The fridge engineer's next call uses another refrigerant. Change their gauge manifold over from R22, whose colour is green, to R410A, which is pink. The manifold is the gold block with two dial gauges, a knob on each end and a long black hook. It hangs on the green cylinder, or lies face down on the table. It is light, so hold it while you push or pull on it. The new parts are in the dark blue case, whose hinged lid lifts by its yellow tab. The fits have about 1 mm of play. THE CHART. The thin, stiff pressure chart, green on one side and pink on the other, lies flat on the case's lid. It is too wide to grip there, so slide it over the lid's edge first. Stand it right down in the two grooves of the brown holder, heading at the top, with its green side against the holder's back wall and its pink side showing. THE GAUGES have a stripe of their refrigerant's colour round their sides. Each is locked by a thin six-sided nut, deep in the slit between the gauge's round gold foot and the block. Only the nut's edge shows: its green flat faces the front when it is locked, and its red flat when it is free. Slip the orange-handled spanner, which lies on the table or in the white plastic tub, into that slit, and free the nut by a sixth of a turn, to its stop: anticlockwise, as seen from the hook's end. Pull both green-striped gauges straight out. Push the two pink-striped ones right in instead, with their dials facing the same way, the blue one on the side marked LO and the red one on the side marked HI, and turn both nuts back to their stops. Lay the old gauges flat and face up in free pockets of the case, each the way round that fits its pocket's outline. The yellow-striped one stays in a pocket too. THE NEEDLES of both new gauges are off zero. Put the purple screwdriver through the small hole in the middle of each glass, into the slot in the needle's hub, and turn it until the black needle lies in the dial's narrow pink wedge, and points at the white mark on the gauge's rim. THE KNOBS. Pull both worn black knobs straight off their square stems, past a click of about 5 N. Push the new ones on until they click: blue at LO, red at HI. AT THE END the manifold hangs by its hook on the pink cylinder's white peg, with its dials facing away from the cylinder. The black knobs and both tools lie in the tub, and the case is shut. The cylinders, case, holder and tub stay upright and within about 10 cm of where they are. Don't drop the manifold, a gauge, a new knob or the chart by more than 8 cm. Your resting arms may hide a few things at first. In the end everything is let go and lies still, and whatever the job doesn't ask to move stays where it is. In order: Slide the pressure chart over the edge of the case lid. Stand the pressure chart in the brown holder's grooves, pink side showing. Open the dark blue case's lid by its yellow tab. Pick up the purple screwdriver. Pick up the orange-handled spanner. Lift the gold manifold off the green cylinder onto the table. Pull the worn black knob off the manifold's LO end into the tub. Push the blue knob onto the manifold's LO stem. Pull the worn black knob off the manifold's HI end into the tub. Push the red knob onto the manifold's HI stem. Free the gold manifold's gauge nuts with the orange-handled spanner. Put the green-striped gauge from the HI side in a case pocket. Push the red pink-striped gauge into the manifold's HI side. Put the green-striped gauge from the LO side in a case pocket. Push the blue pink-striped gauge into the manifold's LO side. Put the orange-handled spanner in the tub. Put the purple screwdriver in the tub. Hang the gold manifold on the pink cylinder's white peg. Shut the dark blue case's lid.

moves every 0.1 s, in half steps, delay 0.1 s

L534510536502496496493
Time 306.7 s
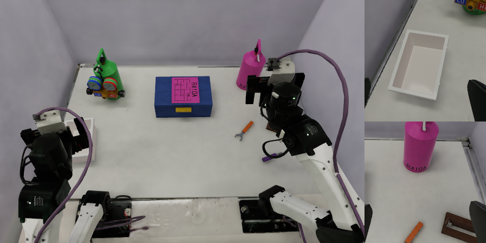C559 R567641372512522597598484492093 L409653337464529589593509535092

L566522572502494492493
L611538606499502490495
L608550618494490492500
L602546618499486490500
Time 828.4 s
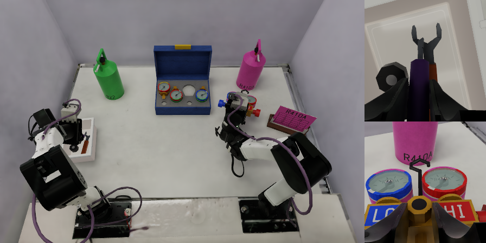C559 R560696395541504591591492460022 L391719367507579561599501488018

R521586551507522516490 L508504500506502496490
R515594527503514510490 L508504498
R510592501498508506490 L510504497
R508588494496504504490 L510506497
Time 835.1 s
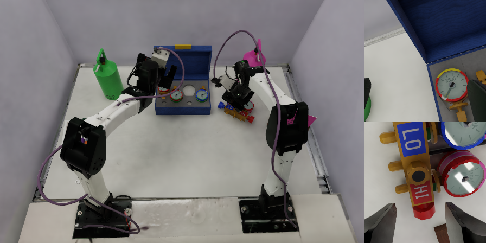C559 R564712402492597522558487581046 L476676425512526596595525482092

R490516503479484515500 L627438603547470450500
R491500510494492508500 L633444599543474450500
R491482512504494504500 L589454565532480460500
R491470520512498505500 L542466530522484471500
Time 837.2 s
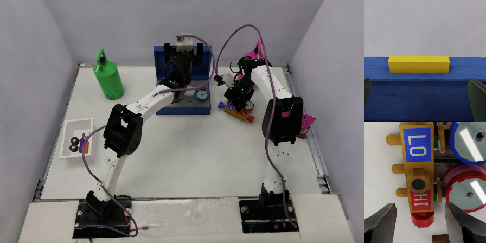C559 R565715403483598509552501585046 L500666444499498600600499501092

L500508500
L500508500
L500508500
L500506500
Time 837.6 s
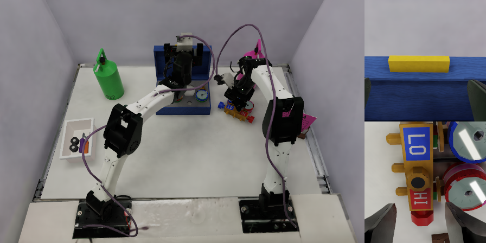C559 R565714403483598510552501585046 L500667444499498600600499501092

L502506500
L500504500
hold
hold
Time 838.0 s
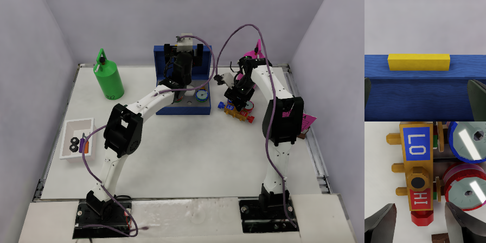C559 R565714403483598510552501585046 L500667444499499600600500501092

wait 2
R494518506
R489532511502498500500
R485542515
R485550511
R486560499
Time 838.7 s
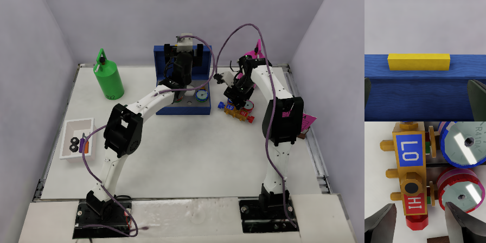C559 R564714406482597514552497586046 L500667444499499600600500501092

R490564491490500497500
R493566486488500497500
R495564488488500497500
R495568486488500497500
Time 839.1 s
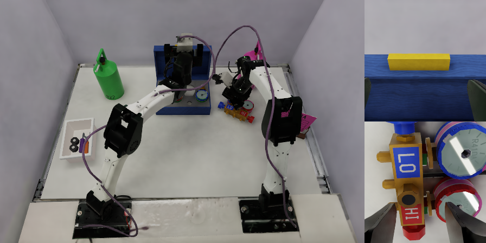C559 R562716407482597516551496586046 L500667444499499600600500501092

R495568484486500497500
R495562482486500497500
R497556480484502497500
R497552478484502497500
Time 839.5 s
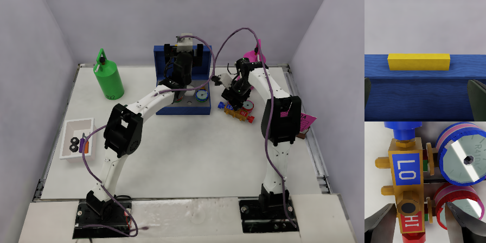C559 R562719407482597516551496586046 L500667444499499600600500501092

R499552478484502497500
R499550478486502497500
R499550478486502497500
R499550478486502497460
R499548480486502497460
R499542484488502497466
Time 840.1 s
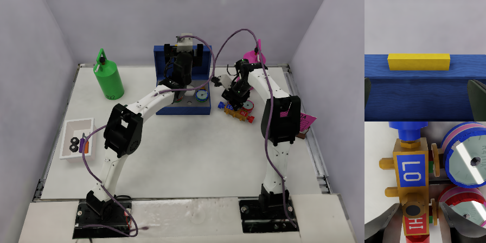C559 R561720406481597514551498586019 L500667444499499600600500501092

R508536494492500496495
R507538490490500495500
R507536490490500495500
R507536490490500495500
R507536490490500495500
R507536490490500495500
R507536490490500495500
R507536490490500495500
R507536490490500495500
R507536490490500495500
R507536490490500495500
R507536490490500495500
R507536490490500495500
R507536490490500495500
R507536490490500495500
R507536490490500495500
R507536490490500495500
R509526484488500495540
R511516481486500495540
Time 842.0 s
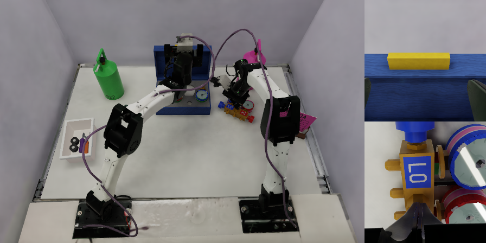C559 R561720406481597514551498586003 L501668444499499600600500501092

R515506483488500495540
R515490483490500495509
R512472493498500498505
R512468503
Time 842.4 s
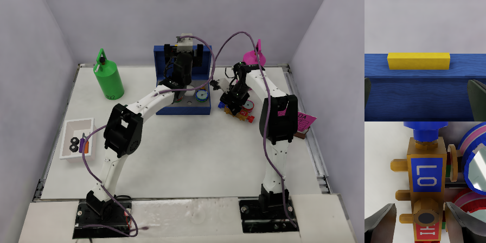C559 R561723403482598507551503586046 L501668444499499600600500501092

R510470507506500498500
R510472509506500498500
R507480510506500498500
R507486512508500498500
R505492512508500498500
R505498512506500498500
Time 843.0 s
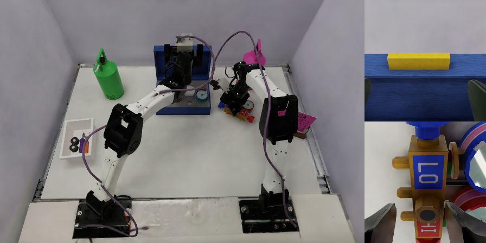C559 R561723404482598507551503586046 L501668444499499600600500500092

R506500508
R506506504
R506512502
R506514500
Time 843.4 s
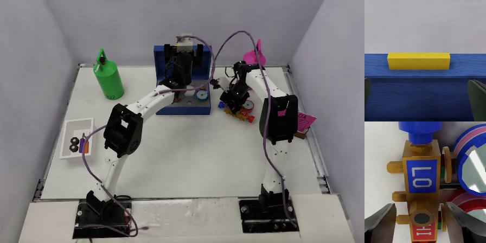C559 R561723405482598510551501586046 L501668444499499600600500500092

R506510498
R506506496
R506502498
R506502496
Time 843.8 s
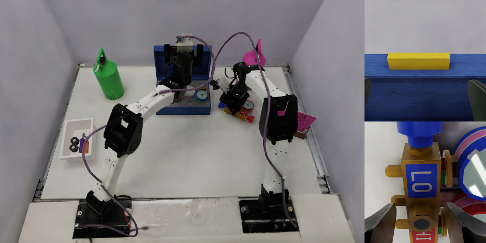C559 R561724405482598509551501586046 L501668444500499600600500500092

R506498498
R506498498
R506496498
R506496498
R506496498
R504496498
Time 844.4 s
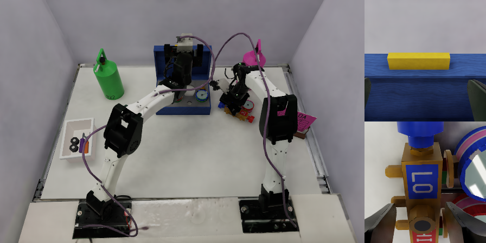C559 R561725405483598509551501586046 L501668444500499600600500500092

R504496500
R502494502
R502494502
R500494502
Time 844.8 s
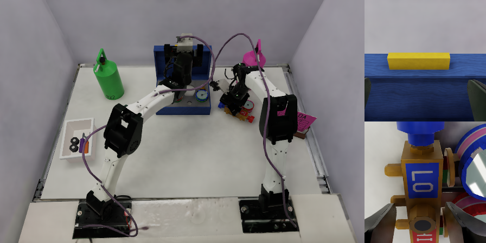C559 R562725404483598509551501586046 L501668444500499600600500500092

R500494502
R500494502
R500494502
R500494502500500500460
R500494502500500500460
R500494500500500500466
R500494498500500502471
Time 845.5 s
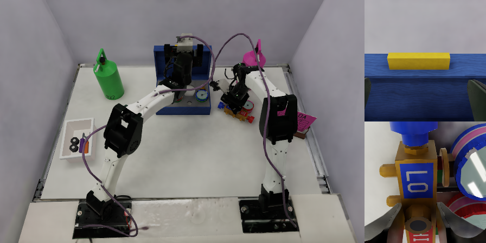C559 R562725405484598509551500586030 L501668444500499600600500500092

R500494498500500502471
R498494498500500502471
R498496498
R498494500
R498496500
R498496500
R496496500
R498496500
R498496502
R498496502
R496496502
R496496502
R496496502
R498496502
R498496502
R498476492498500500490
R499456484
R501434482504500498490
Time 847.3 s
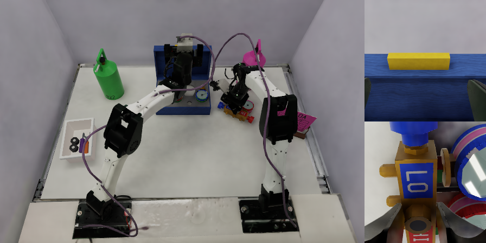C559 R561724404483598508551502586030 L501668444500499600600500500092

R507420482512498497490
R509416490532492494490
R510422499549486491490
R512444497555482485490
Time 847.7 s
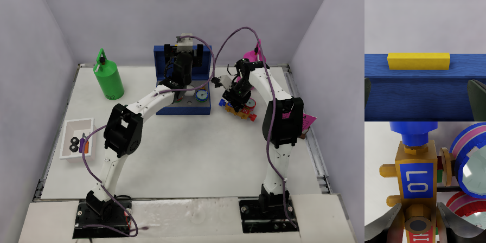C559 R562714400481597513550498587030 L501668444500499600600500500092

R512462507559480481490
R511474523563482479490
R512476531565484477490
R514470537567486478490
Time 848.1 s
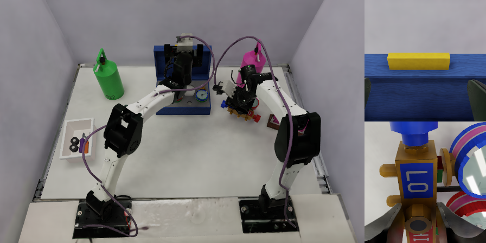C559 R562708393482594530541480589030 L501668444500499600600500500092

R516462541571488478490
R516456545575490478490
R518454547575492478490
R517452553577494476490
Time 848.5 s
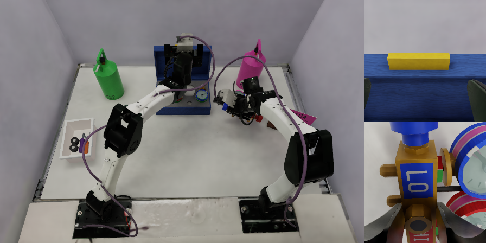C559 R563707390484586548531458585030 L501668444500499600600500500092

R519450559579496476490
R523448563579498476490
R525444565581500478490
R526440571583500478490
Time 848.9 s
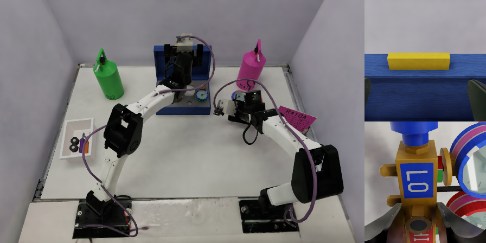C559 R565707390486574566522438575030 L501668444500499600600500500092

R528438576587502479490
R534436584587504477490
R539432588589508477490
R543434594591508479490
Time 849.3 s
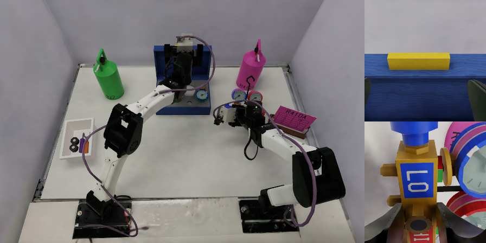C559 R566709394487558580511420559030 L501668444500499600600500500092

R549440591591512479490
R549440587587512483490
R548436585585512485490
R542436580577512488490
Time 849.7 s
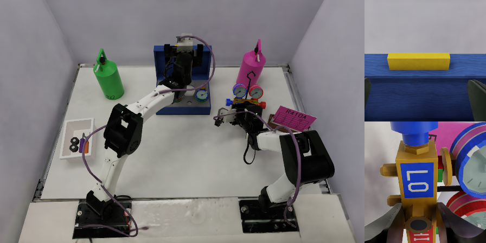C559 R570712404489542590504409542030 L501668444500499600600500500092

R538440572567512492490
R533438566556510493490
R524424567552510497490
R517406559552508499490
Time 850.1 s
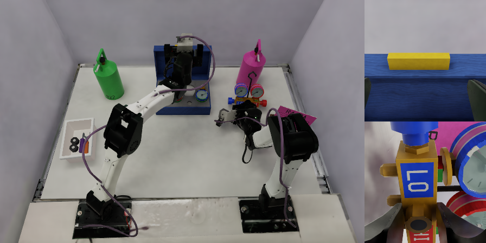C559 R574719411493533594500406534030 L501668444500499600600500500092

R516406543548508499490
R515420525542508500490
R515430517536508500490
R517434517534510500490
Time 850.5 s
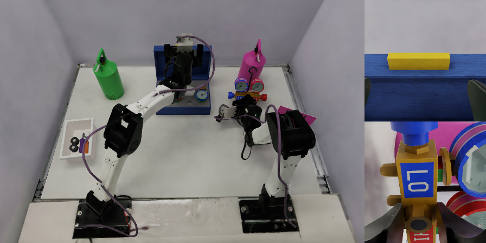C559 R574716416492527596500404527030 L501668444500499600600500500092

R517436515534510500490
R517436515532510500490
R513436515532508502490
R511434513530506502490
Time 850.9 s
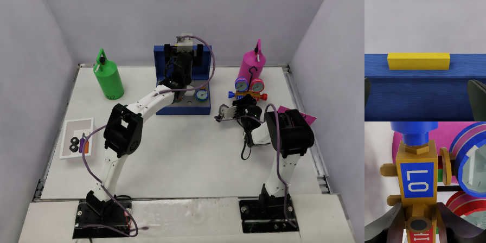C559 R575716416493525597499403525030 L501668444500499600600500500092

R505436510528504501490
R502448506522502503490
R500460504518500503490
R498472502512500503490
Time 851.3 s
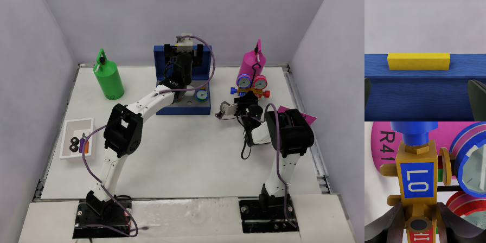C559 R576711418496517598500401517030 L501668444500499600600500500092

R496480502510500503490
R496490500
R498496500
hold
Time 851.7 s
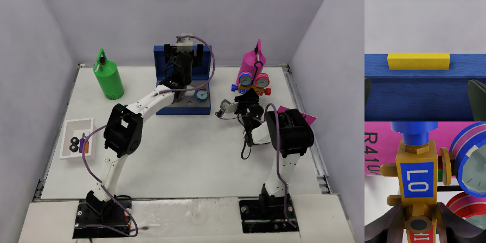C559 R576707418496511599501401511030 L501668444500499600600500500092

R500506500
R498508500
R498508500
R498508500
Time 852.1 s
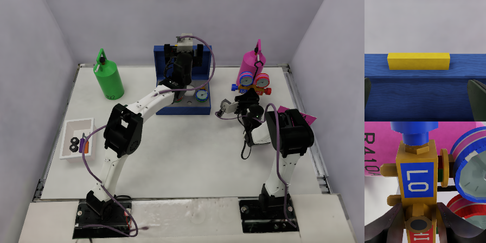C559 R576707418496510599501401510030 L501668444500499600600500500092

R498506500
R500506500
R500506500
R500506500
R499508510496498500490
R503510520494498500490
R504508530
R506508532496498500490
R506512528498498500490
R505516526
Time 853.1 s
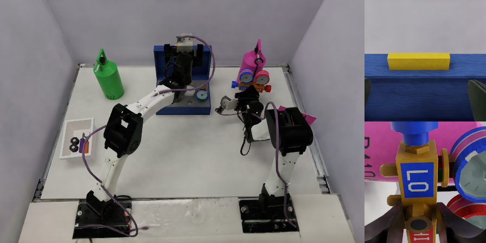C559 R577706423497510599501401510030 L501668444500499600600500500092

R501518524500496498490
R499514524
R499506524
R501500522506498498490
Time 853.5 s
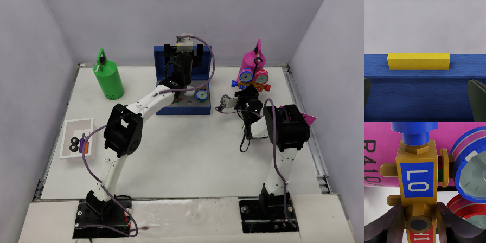C559 R578710426497512599501401512030 L501668444500499600600500500092

R501492518508498498490
R501494518508498498490
R501496516506498498490
R501496518506498496490
